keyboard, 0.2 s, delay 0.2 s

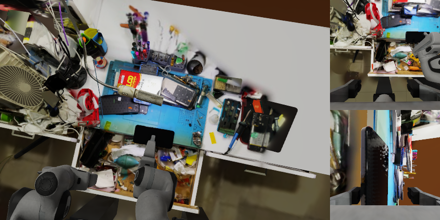R -58 1487 -4, 17 39 90, 7 -92 39, 78. L -356 1207 -130, 1 100 0, 99 -1 -16, 78. Camera 1522, 0 99 10, 100 0 0

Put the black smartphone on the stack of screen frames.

R> x6
